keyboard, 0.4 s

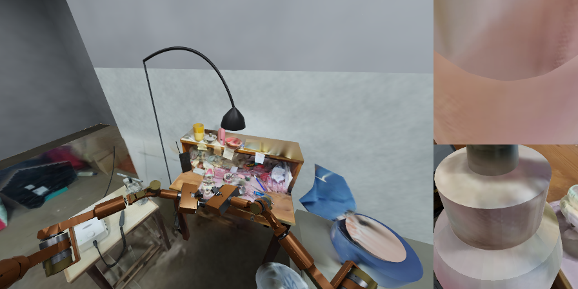R -46 613 495, -70 42 57, 63 0 78, 84. L -52 664 493, 93 35 9, 10 -1 -100, 44. Base. Camera 875, 0 52 85, 100 0 0

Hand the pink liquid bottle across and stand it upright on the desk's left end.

R> d37 r25 s24 x1 L> a18 r3 w13 k1 q3 x11
